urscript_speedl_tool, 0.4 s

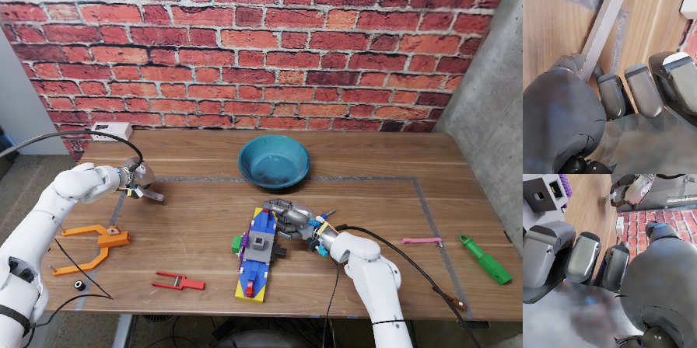R 12 735 522, -96 -20 19, 3 -76 -64, 32, tips -21 -135 248, -18 -175 248, -3 -137 150, 18 -140 143, 34 -151 127. L -400 843 661, -41 89 20, 38 -3 92, 14, tips -42 154 234, -42 175 234, -19 146 142, 0 150 131, 19 159 122. Camera 890, 0 75 66, 100 0 0

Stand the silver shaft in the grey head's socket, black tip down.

speedl(in_tool([0.000, 0.000, 0.000, 0.00, 0.00, 0.00]), a=5) # right
rq_move(164) # right
set_thumb([0.000, 0.000, 0.000]) # right
set_index([0.000, 0.000, 0.000]) # right
set_middle([0.000, 0.000, 0.000]) # right
set_ring([0.000, 0.000, 0.000]) # right
set_little([0.000, 0.000, 0.000]) # right
speedl(in_tool([-0.123, -0.011, -0.187, -0.26, -0.61, -0.21]), a=5) # left
rq_move(255) # left
set_thumb([0.000, 0.000, 0.000]) # left
set_index([0.000, 0.000, 0.000]) # left
set_middle([0.000, 0.000, 0.000]) # left
set_ring([0.000, 0.000, 0.000]) # left
set_little([0.000, 0.000, 0.000]) # left
